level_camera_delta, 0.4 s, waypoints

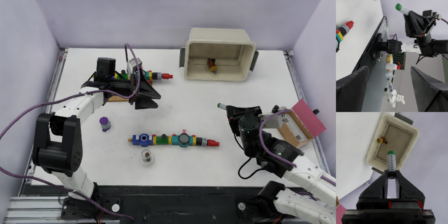R 219 721 453, 4 32 95, -41 -86 31, 15. L -35 724 495, 98 21 5, 21 -98 -7, 60. Camera 954, 1 85 52, 100 -1 0

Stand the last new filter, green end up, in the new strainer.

R446485507516492523485 L502491498486502490501
